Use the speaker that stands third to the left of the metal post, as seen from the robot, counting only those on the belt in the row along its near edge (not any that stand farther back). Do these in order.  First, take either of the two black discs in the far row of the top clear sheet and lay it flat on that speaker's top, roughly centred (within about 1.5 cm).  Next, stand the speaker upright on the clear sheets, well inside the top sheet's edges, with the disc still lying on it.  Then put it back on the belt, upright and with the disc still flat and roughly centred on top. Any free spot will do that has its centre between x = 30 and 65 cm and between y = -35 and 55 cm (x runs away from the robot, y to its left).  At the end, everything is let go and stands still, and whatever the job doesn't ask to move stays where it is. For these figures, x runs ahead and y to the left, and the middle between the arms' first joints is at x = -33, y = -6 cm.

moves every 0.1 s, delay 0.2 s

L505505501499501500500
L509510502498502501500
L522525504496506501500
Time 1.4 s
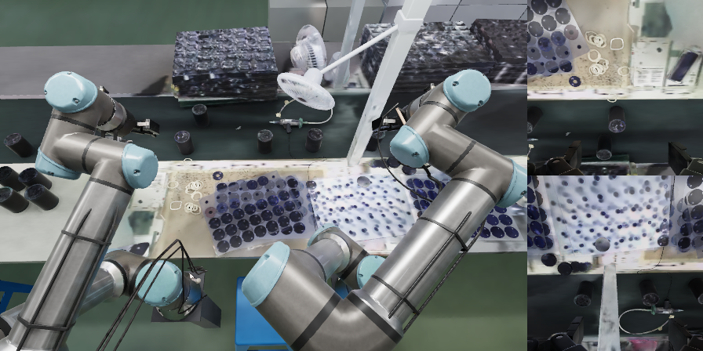C557 R593655389499588548400499501087 L409655388497589546400497498087

L534538506494509502500
L548554508491512503500
L560566510489515503500
L568575511487517504500
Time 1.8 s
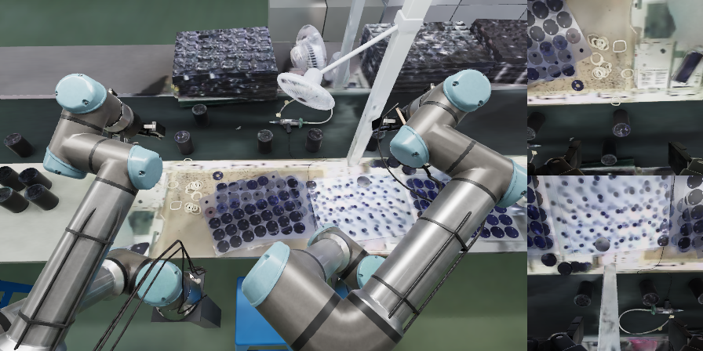C557 R593655389499588548400499501087 L413660389498590543400497502087

L573581511486519504500
L575584511486520504500
L576585511485520504500
L577586511485520505500
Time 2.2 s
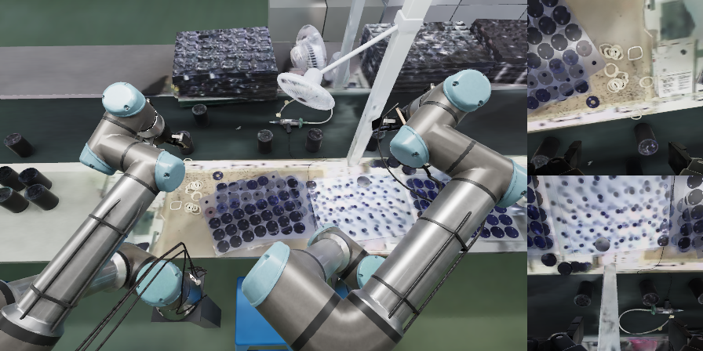C557 R593655389499588548400499501087 L429677392501594534401495516087

L577586511485520505500
L577586511485520505500
L577586511486520504500
L577586511486520504500
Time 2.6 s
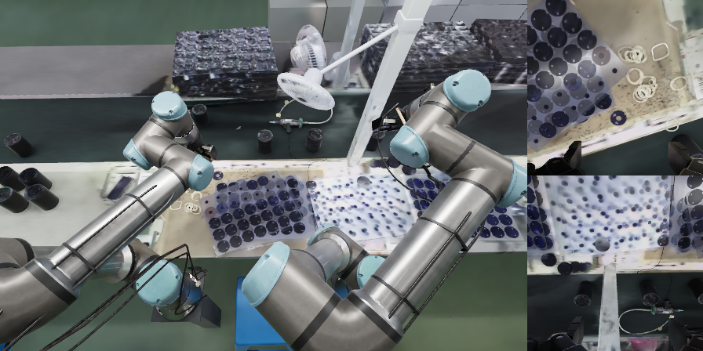C557 R593655389499588548400499501087 L447697396502598522406495533087

L577586511486520504500
L573582511487518504500
L570578511488517504500
L561568510491512503500
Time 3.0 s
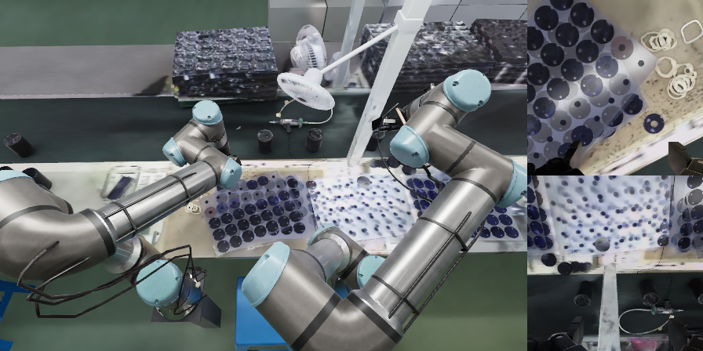C557 R593655389499588548400499501087 L465718400502600509412497548087

L554560508494508502500
L541546507497504501500
L531535505
L520522503
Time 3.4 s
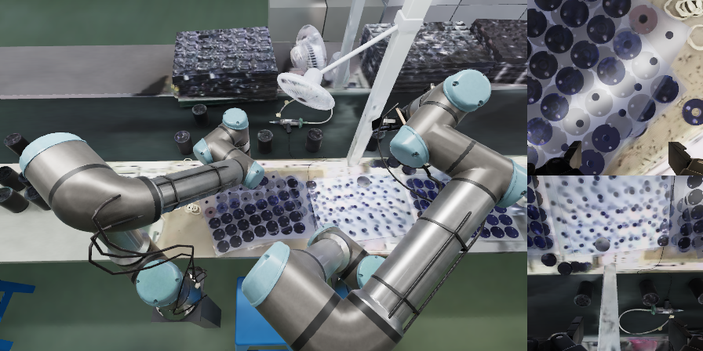C557 R593655389499588548400499501087 L480735403500600501418499558087

L513513502
L507507501
L504503501
L503501501
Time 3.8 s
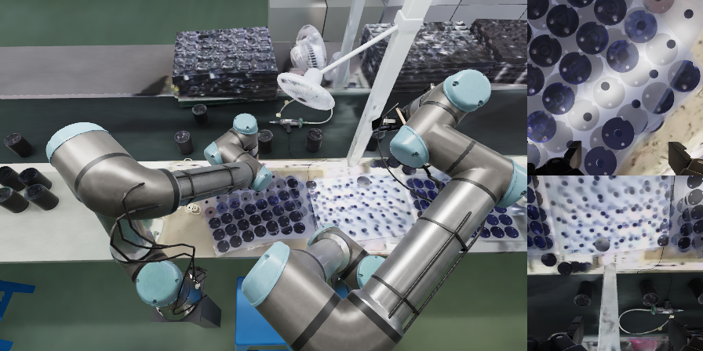C557 R593655389499588548400499501087 L485741404500600500419500559087

hold
hold
hold
hold
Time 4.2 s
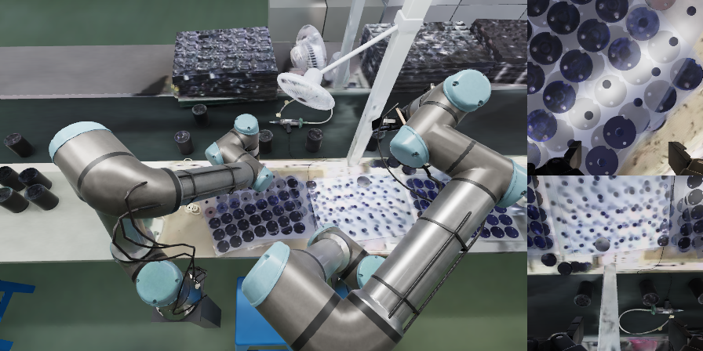C557 R593655389499588548400499501087 L486742404500600500419500559087

hold
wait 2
L500505500500500500471
L500510499500500500471
L501523499500500500471
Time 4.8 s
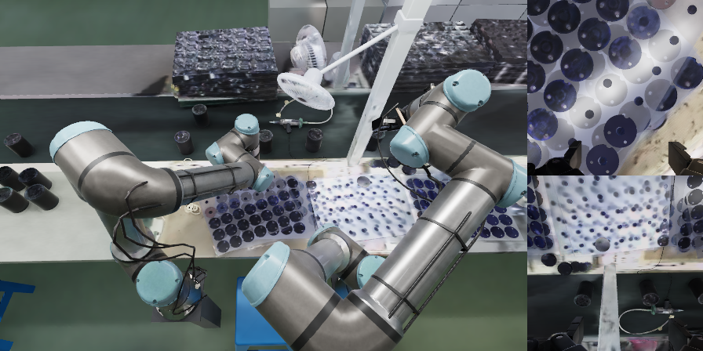C557 R593655389499588548400499501087 L486742404500600500419500559087

L502534499
L502538499499500500481
L502538499499500500495
L501531499
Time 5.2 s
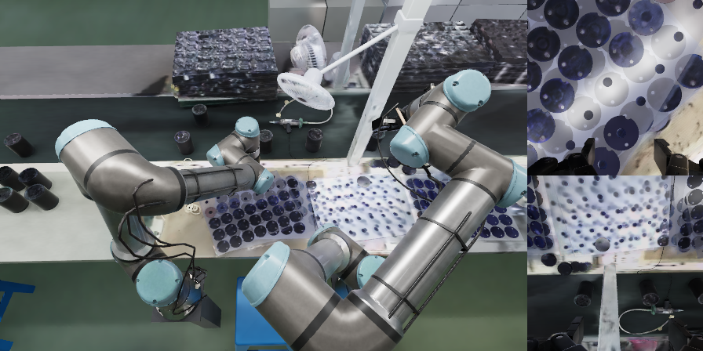C557 R593655389499588548400499501087 L487746404500600500419500559061

L500524499
L499517499
L499512499
L499508499
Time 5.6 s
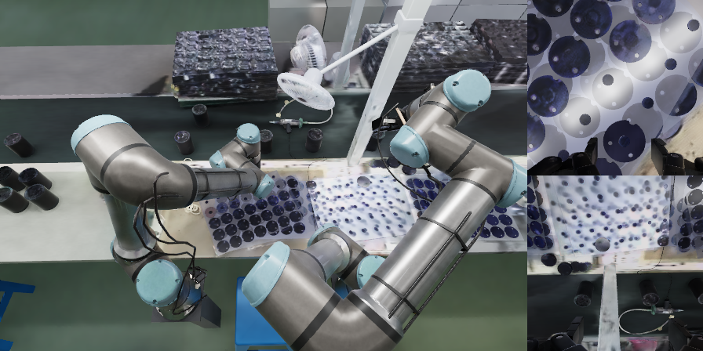C557 R593655389499588548400499501087 L488754404500600500419500559058

L499505499
L499503499
L499502499
hold
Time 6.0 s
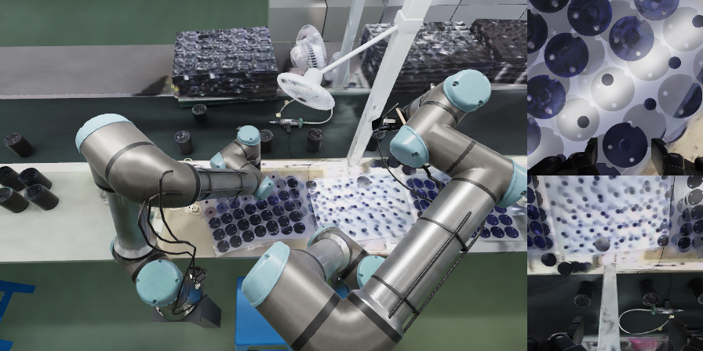C557 R593655389499588548400499501087 L488756404500600500419500559058

hold
hold
L500500500500500500460
L500500500500500500460
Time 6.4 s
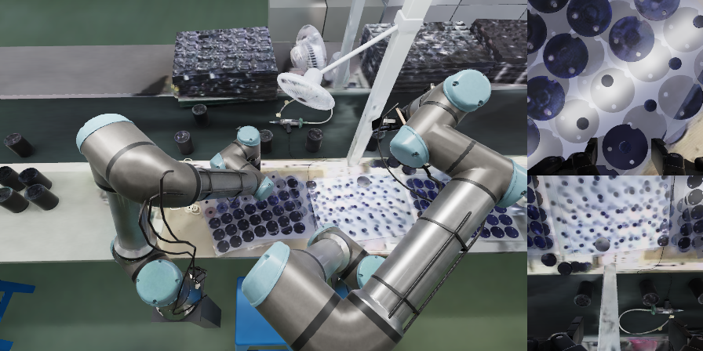C557 R593655389499588548400499501087 L487756404500600499419500559058

L500500500500500500460
hold
L498498499500500500460
L497496499500500501460
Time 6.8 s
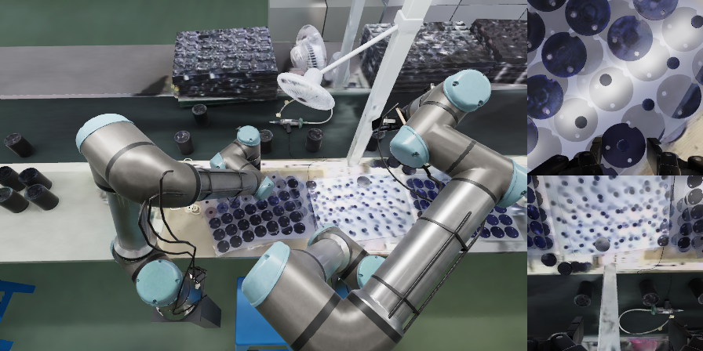C557 R593655389499588548400499501087 L488756404500600500419500559047

L498496500500500500460
L498496500500500500460
L499496500
L499497501
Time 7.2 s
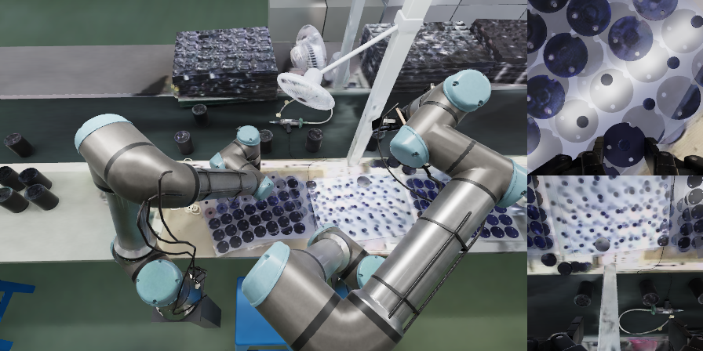C557 R593655389499588548400499501087 L487755404500600499419500559045

L500498501
hold
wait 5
L500494500
L500488500
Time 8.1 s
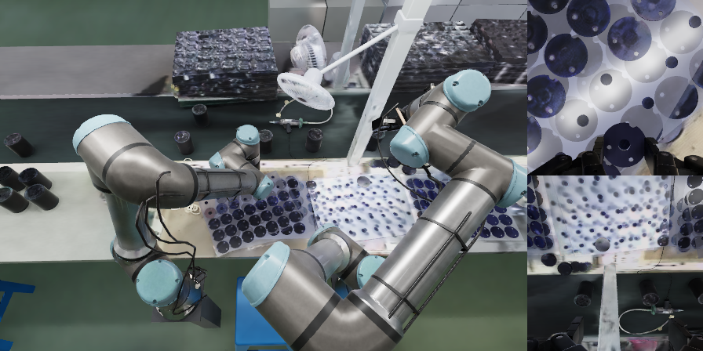C557 R593655389499588548400499501087 L487755404500600500419500559045

L497472501
L495457503
L483443513
L472433522
L455437536
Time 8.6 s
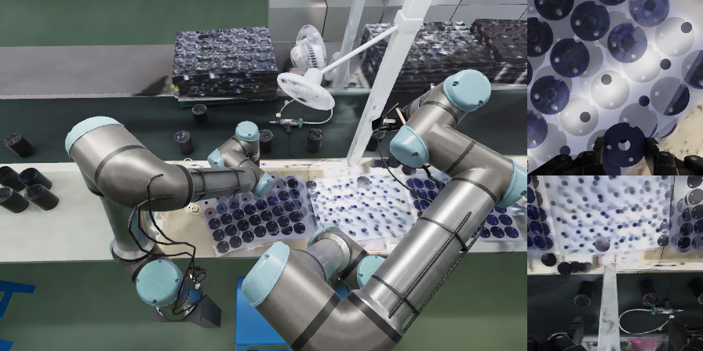C557 R593655389499588548400499501087 L486749404500600500419500559045

L440443546
L428457556
L421469562
L416481565
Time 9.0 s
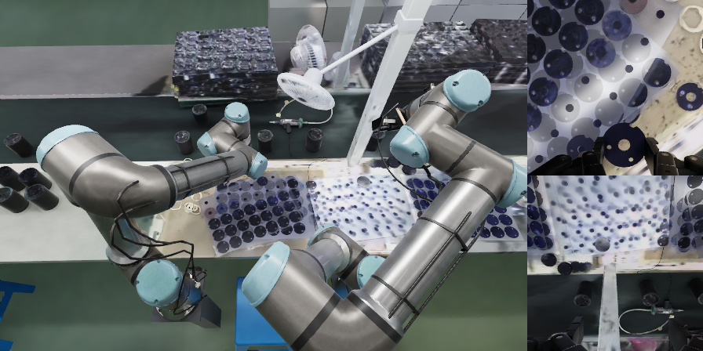C557 R593655389499588548400499501087 L477734412500600500419500559045

L413490567
L412496568
L411499569
L411501569
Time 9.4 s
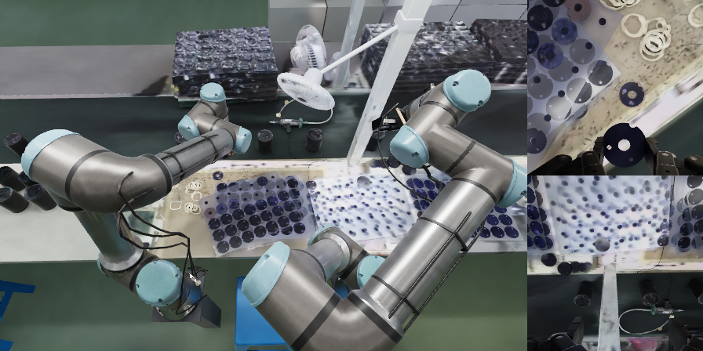C557 R593655389499588548400499501087 L457728426500600500419500559045

L411502569
L415502566
L419503562
L429503554
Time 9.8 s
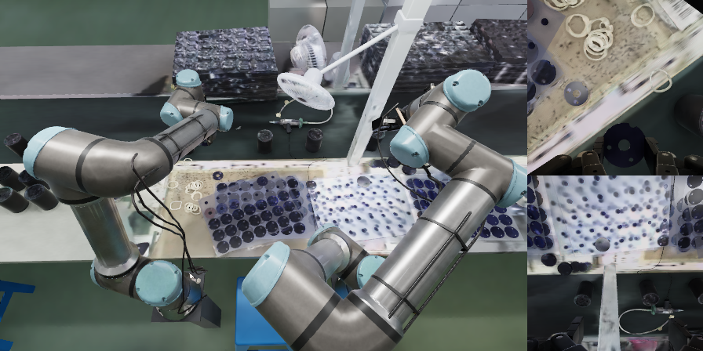C557 R593655389499588548400499501087 L436727442500600500419500559045

L439503547
L453503535
L465503526
L477503517
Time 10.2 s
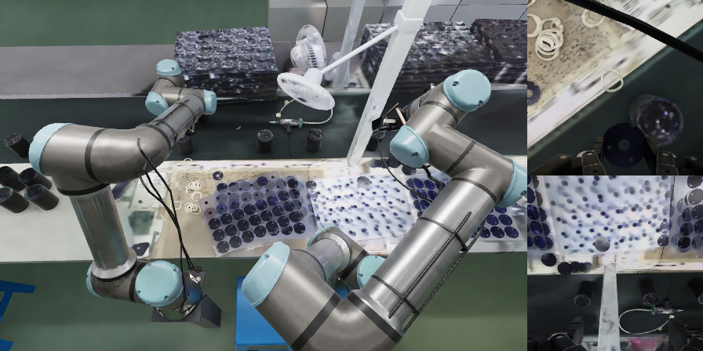C557 R593655389499588548400499501087 L418727455500600500419500559045

L486503510
L493503505
L496503502
L498503501
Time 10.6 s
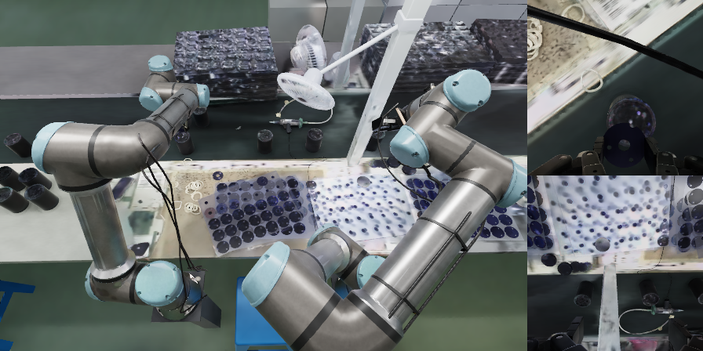C557 R593655389499588548400499501087 L411727460500600500419500559045

L499502500
hold
hold
hold
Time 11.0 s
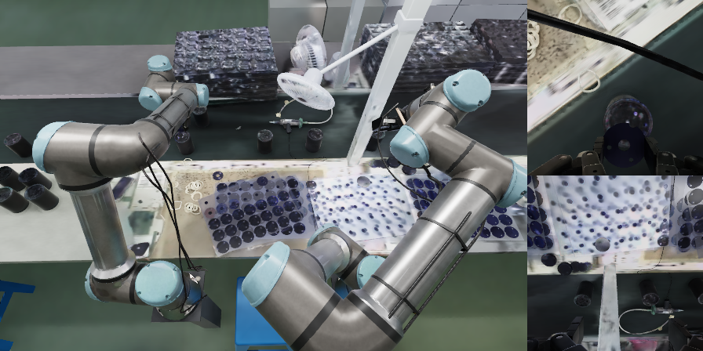C557 R593655389499588548400499501087 L410728461500600500419500559045

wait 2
L499506499
L497511499
L493523498
L489534497
L489535497
L491533498
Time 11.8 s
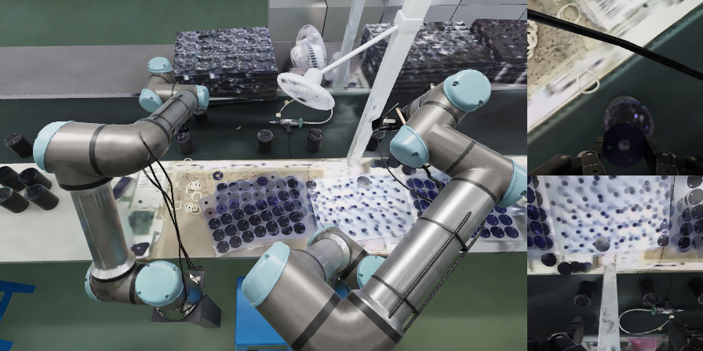C557 R593655389499588548400499501087 L410730460500600499419500559045

L494526499
L496519499
L498512500
L499507500
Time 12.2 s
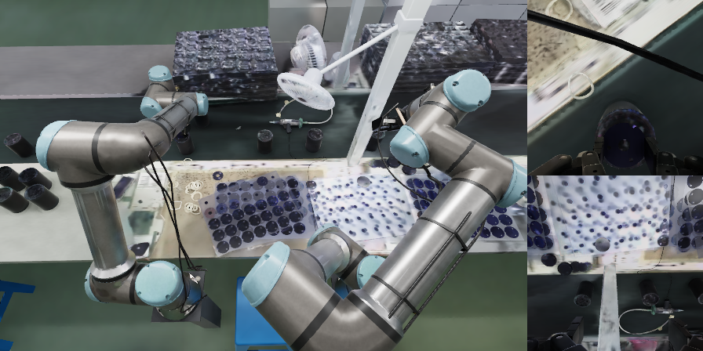C557 R593655389499588548400499501087 L408738460500600499419500559045

L499504500
L499502500
hold
hold
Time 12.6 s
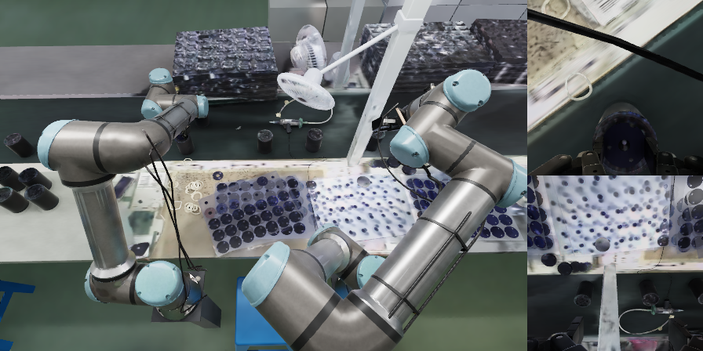C557 R593655389499588548400499501087 L407740460500600499419500559045

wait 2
L500500500500500500540
L500500500500500500540
L501500500500500500540
L501500500500500500540
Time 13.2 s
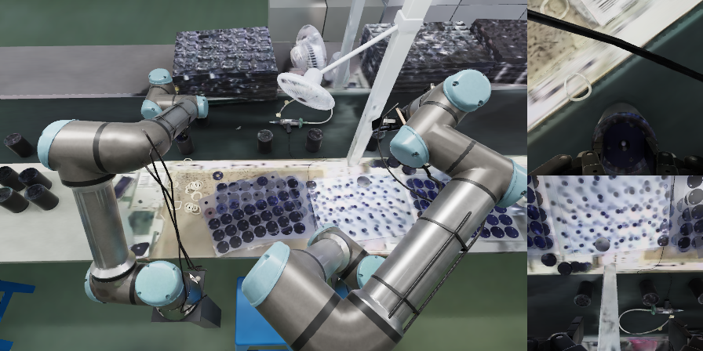C557 R593655389499588548400499501087 L407740460500600500419500559045

L501500500500500500540
L501500500500500500525
L500507500500500500512
L500513500
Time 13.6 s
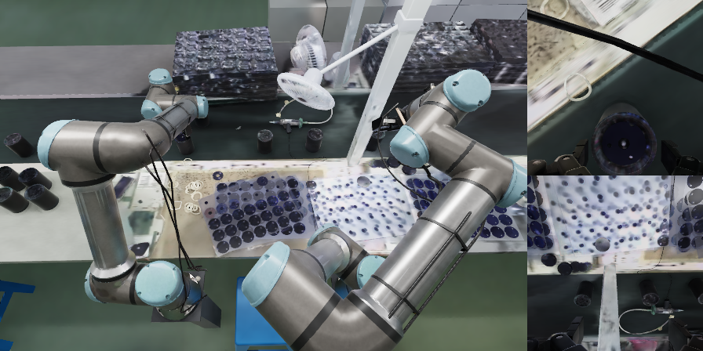C557 R593655389499588548400499501087 L407740460500600500419500559081

L500523500
L500531500
L500530500
L500526500
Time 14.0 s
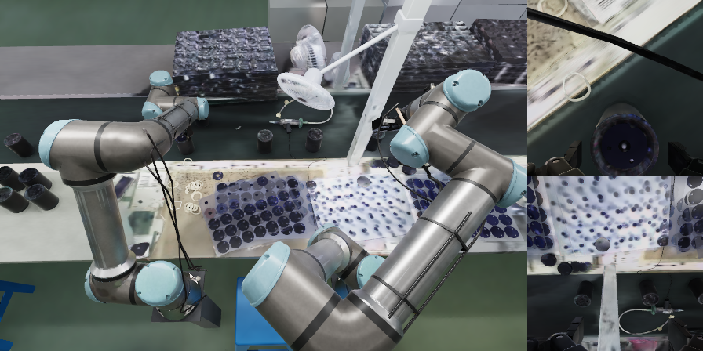C557 R593655389499588548400499501087 L407743460500600500419500559087

L500518500
L500511500
L500506500
L500502500
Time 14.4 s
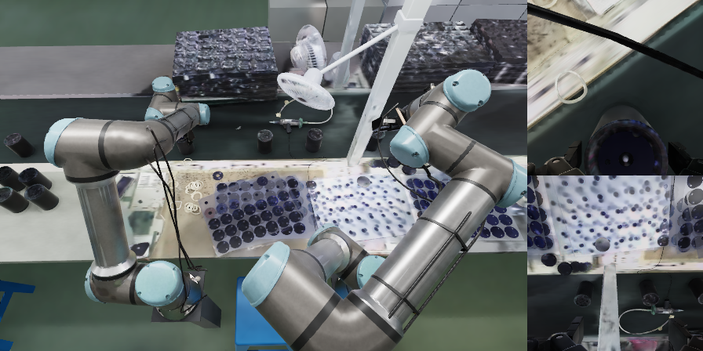C557 R593655389499588548400499501087 L407749460500600500419500559087

hold
hold
hold
hold
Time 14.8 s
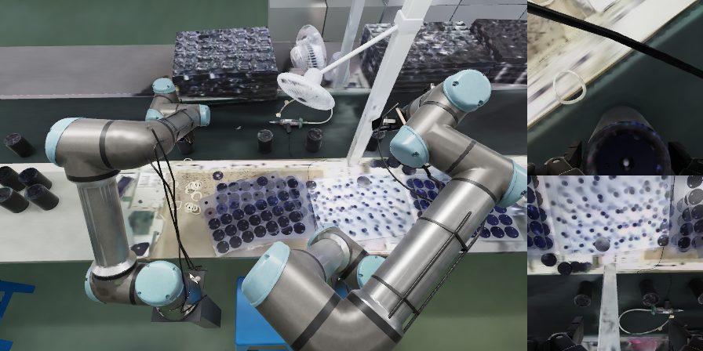C557 R593655389499588548400499501087 L407750460500600500419500559087

L500499500500500500460
L500499500500500500460
L500499500500500500460
hold
L500499500500500500460
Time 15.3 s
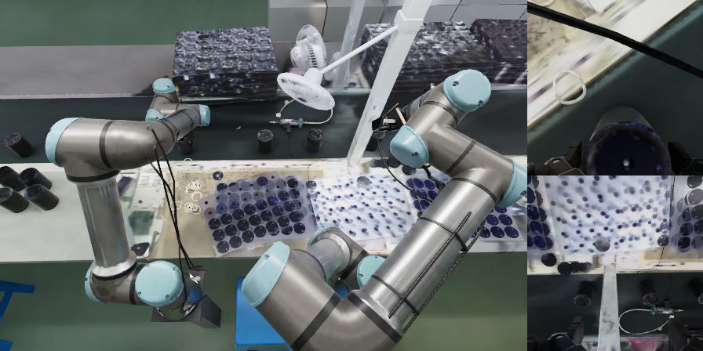C557 R593655389499588548400499501087 L407750459500600499419501559082

L500499500500500500460
L500499500500500500460
L500499500500500500460
hold
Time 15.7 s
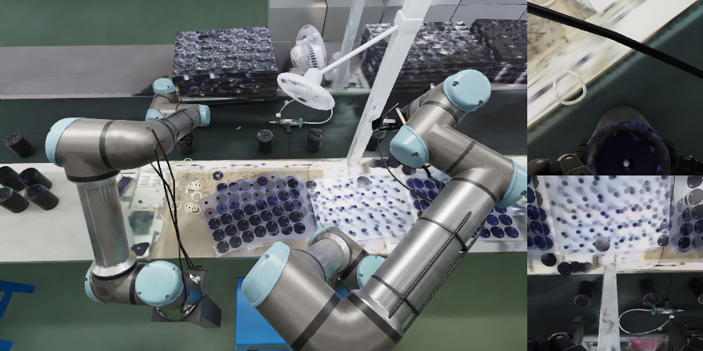C557 R593655389499588548400499501087 L407750459500600499419501559073

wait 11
L500494501
L500488501
L500471500
L500455500
L506442493
L511434487
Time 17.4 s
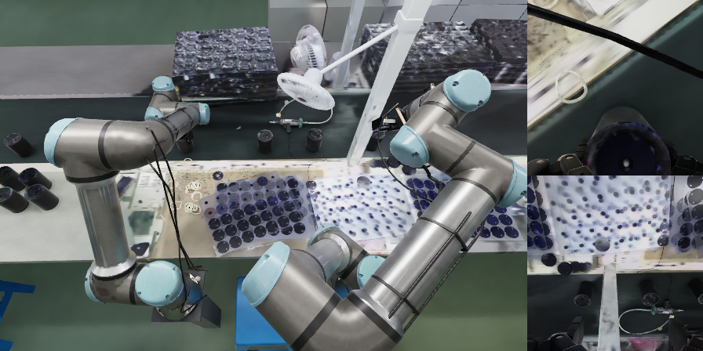C557 R593655389499588548400499501087 L407747460500600499419501559073

L524442472
L535452458
L549468442
L559482429
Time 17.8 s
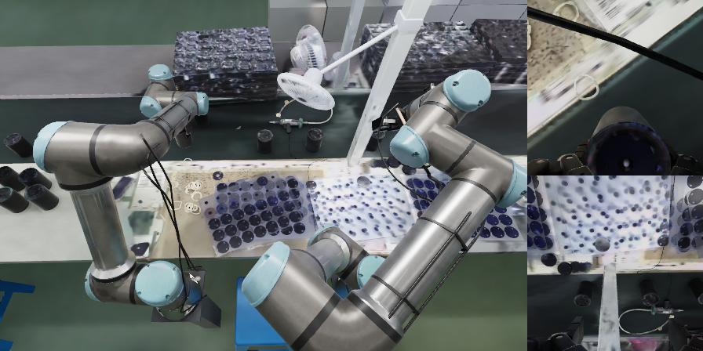C557 R593655389499588548400499501087 L410733457500600500419500559073

L565491421
L569496417
L571499414
L572500413
